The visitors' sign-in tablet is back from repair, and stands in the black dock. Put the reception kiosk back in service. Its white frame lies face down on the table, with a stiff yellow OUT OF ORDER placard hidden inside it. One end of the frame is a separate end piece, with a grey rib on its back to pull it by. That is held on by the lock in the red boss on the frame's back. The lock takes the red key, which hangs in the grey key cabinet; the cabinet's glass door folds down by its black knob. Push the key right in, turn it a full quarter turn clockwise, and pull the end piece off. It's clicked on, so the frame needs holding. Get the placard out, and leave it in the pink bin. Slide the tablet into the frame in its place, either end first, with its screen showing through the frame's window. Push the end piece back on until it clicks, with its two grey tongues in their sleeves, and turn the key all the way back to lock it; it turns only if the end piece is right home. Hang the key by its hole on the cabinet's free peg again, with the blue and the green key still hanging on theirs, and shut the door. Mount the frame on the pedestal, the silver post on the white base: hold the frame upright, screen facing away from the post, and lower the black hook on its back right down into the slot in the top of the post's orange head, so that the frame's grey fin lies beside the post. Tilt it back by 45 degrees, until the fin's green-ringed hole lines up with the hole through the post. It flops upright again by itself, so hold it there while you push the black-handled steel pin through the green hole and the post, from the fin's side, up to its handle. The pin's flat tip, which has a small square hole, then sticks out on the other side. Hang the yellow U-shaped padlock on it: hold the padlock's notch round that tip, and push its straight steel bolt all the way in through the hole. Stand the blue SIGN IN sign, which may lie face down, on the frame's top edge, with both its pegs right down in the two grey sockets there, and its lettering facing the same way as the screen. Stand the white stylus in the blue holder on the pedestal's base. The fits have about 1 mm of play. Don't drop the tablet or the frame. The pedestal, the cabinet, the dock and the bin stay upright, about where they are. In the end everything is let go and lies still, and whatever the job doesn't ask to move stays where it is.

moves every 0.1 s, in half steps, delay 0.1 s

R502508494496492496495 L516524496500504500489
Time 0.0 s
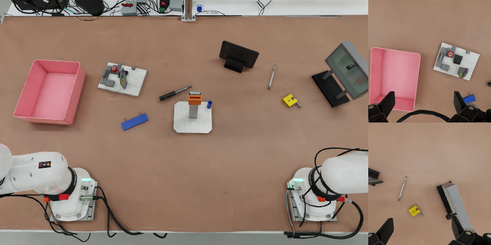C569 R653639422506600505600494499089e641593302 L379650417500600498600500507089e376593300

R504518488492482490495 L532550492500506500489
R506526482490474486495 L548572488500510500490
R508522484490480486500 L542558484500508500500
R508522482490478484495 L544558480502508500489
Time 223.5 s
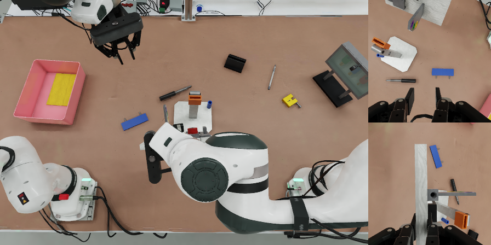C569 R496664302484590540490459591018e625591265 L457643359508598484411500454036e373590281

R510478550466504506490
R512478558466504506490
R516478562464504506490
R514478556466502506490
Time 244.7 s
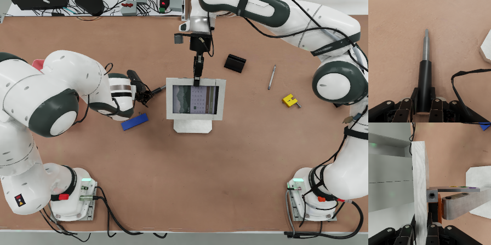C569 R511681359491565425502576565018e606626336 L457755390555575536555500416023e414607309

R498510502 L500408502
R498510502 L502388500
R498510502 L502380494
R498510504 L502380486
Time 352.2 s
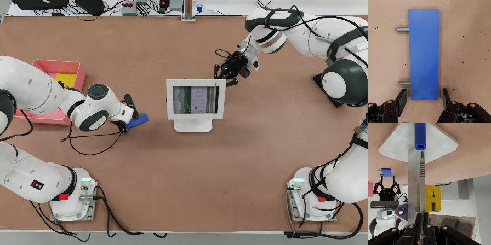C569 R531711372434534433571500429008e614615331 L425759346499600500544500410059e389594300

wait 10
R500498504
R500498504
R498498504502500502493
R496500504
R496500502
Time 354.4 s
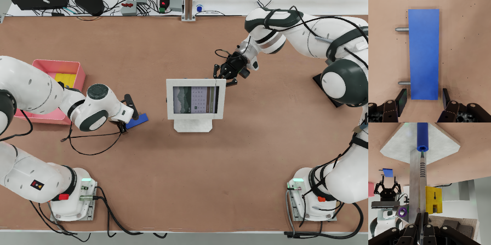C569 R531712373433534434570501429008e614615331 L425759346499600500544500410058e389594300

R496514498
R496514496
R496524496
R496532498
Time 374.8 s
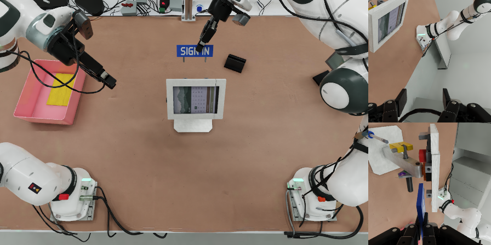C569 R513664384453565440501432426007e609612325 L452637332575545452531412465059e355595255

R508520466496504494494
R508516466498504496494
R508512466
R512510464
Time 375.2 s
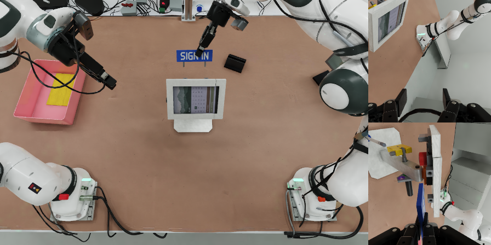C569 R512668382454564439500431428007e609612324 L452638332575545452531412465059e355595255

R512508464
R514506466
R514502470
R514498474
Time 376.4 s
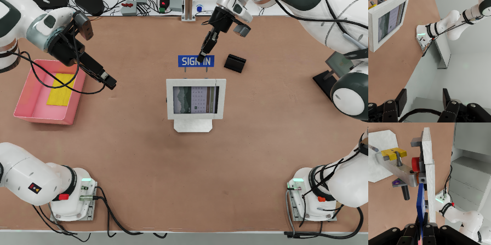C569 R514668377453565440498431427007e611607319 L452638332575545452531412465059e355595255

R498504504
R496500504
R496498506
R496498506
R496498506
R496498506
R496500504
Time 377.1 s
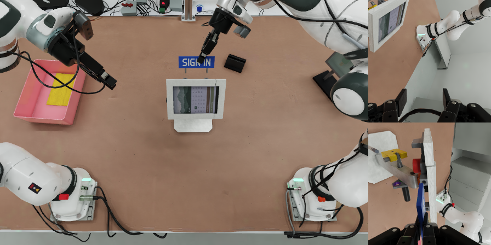C569 R514669377453565440498431427007e611607319 L452638332575545452531412465059e355595255

R498502504
R498504502
R498504502
R498504502
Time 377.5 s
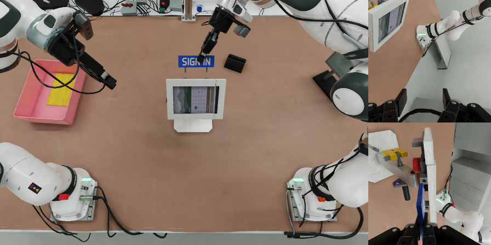C569 R514669377453565440498431427007e611607319 L452638332575545452531412465059e355595255

hold
hold
hold
R502498496
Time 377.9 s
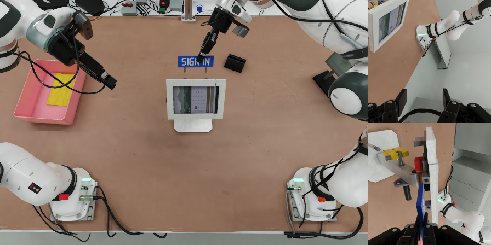C569 R513669378453565440498431427007e610608320 L452638332575545452531412465059e355595255

R504496496
R504498496
R502498498
hold
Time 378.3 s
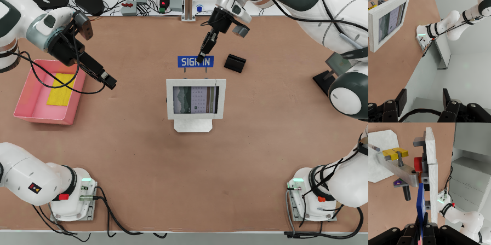C569 R513669377454565440499431427007e610608320 L452638332575545452531412465059e355595255

hold
R504502494502502500494
R506504488504502502494
R506506482506502502494
R508506478506502504494
R508504480506502504494
R508502484506502504494
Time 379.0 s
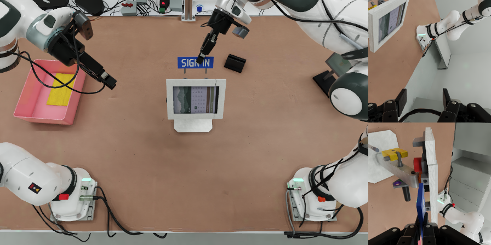C569 R513670376454565440498431427007e611607319 L452638332575545452531412465059e355595255

R508504484506502504494
R508508482506500504494
R508508484506500504494
R506506486506500504494
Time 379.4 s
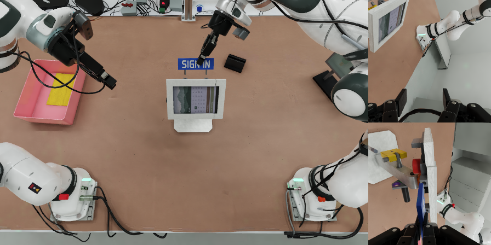C569 R513670375454565440498431427007e611607318 L452638332575545452531412465059e355595255

R506502488506502504494
R506500490506502504494
R506500490506502504494
R506500490506502504494
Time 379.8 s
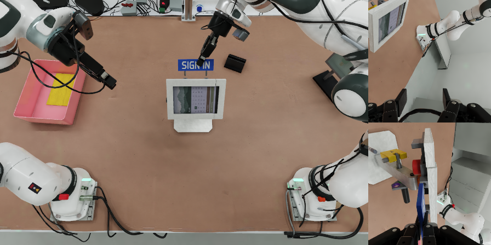C569 R513671375453565440499432427007e611606317 L452638332575545452531412465059e355595255

R508500488
R508504488
R506506492
R502508496
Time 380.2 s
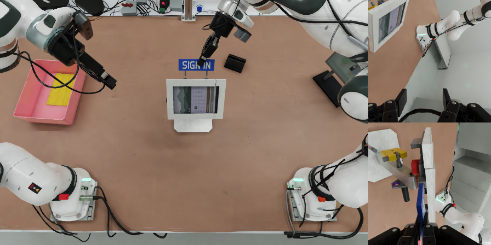C569 R514670374452566442499434425007e613604315 L452638332575545452531412465059e355595255

R500508502
R498504504
R496502504
R496500506
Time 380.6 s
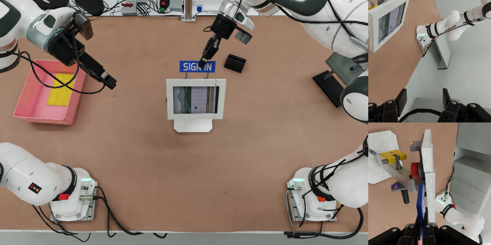C569 R515671373452566442499433425007e613603315 L452638332575545452531412465059e355595255

R496500506
R496500506
R496500506
R496500506
R496500506
R496500504
R496500504
R496502504
R498502502
hold
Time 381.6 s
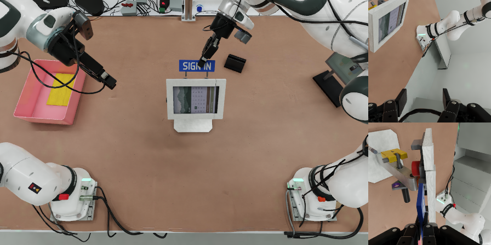C569 R514671374452566442499434425007e613604315 L452638332575545452531412465059e356595255

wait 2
R502496496
R502496496
R502496496
R502498496
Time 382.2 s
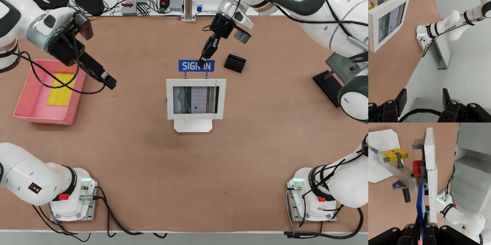C569 R514671374452566442499434425007e612604315 L452638332575545452531412465059e356595255

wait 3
R500500498
R500502496
R500504496
R500506494
R500506494
R500506494
R500506494
R500506494
R500504494
R500502496
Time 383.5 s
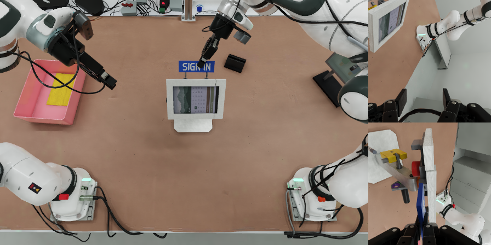C569 R514672373452565441499433426007e612604315 L452638332575545452531412465059e356595255

hold
hold
hold
hold
hold
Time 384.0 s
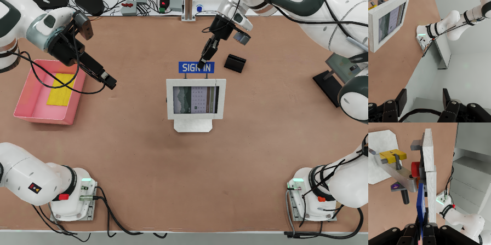C569 R514672373452565441499433426007e612604315 L452638332575545452531412465059e356595255

hold
hold
hold
hold
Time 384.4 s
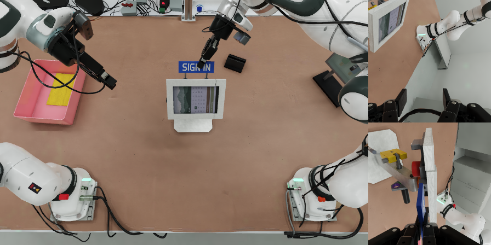C569 R514672373452565442499433426007e613604315 L452638332575545452531412465059e356595255

hold
hold
hold
hold
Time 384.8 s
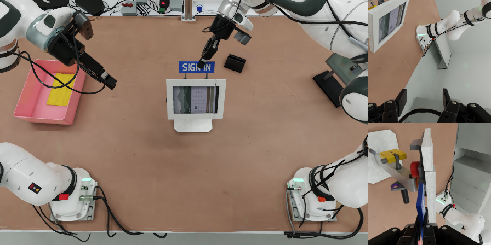C569 R514672373452565442499433426007e613604315 L452638332575545452531412465059e356595255

R498504500
R498504500
R498504498
R498504498
R498506498
R498504496
R500504498
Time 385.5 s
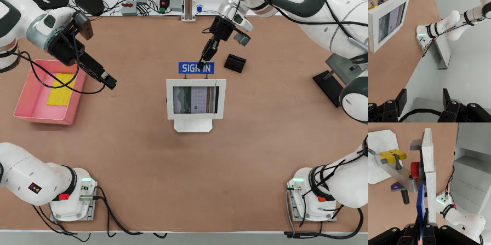C569 R514672372452566442499433426007e613604315 L452638332575545452531412465059e356595255

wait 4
R500500498
R500502496
R500506492
R500510490
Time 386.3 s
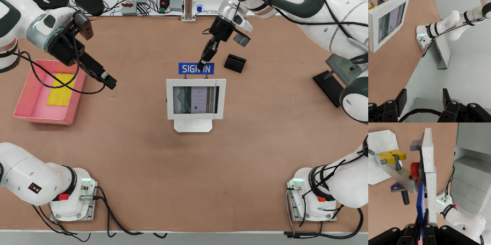C569 R514673372452566442498433426007e613603314 L452638332575545452531412465059e356595255

R500512488
R500514486
R500518482
R500518482
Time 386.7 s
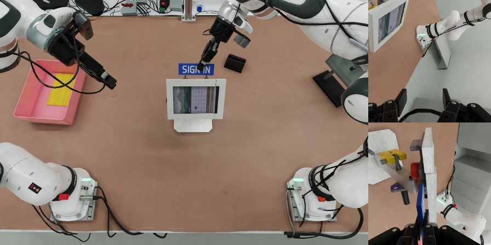C569 R514674371451566442498433426007e613603313 L452638332575545452531412465059e356595255

R500514486
R500508492
R502506492
R502506492
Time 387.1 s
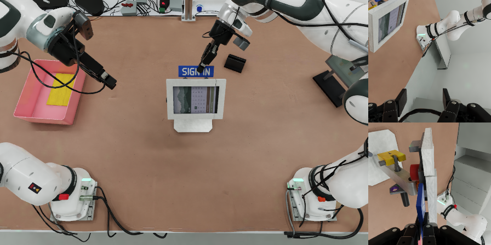C569 R514675370451566442498433426007e613602313 L452638332575545452531412465059e356595255

R502506492
R502506492
R502506492
R502506494
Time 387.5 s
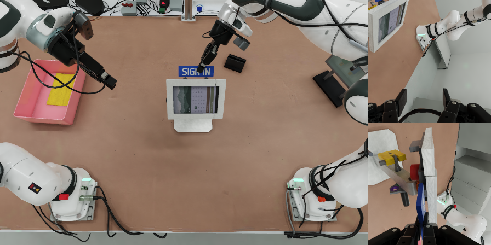C569 R514675370451566443499434425007e613602313 L452638332575545452531412465059e356595255

R500502496
R500498500500500500494
R500498500500500500522
R500498500500500500522
R500498500500500500522
R500496502500500500512
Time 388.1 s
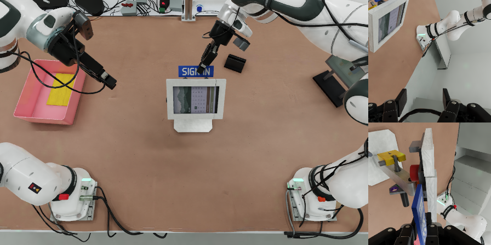C569 R514675370452565442499433426028e613602313 L452638332575545452531412465059e356595255

R500492506
R500492508
R500492508
R500496508
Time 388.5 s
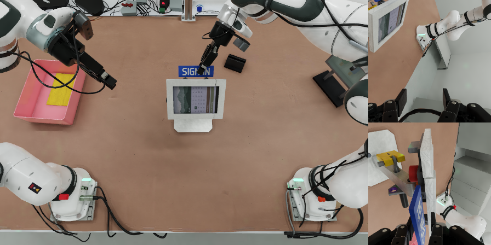C569 R514675369451566442499433425028e613602312 L452638332575545452531412465059e356595255

R500498508
R500500508
R500500506
R498500504
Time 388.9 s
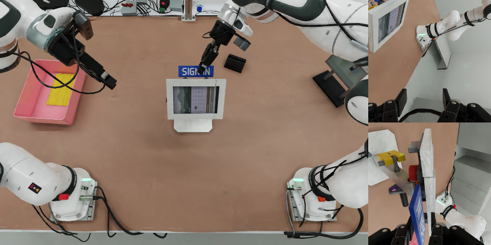C569 R514674370451566442499434425028e614602312 L452638332575545452531412465059e356595255

hold
R510486516
R522470530
R534456542
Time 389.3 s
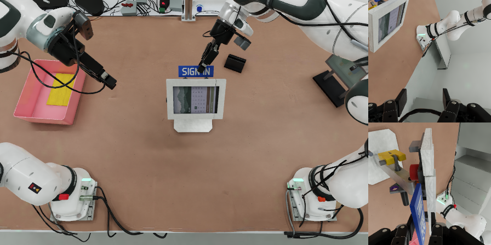C569 R515673371450566443499434425028e614602313 L452638332575545452531412465059e356595255

R542450548
R544450552
R544454552
R528474538498498494500
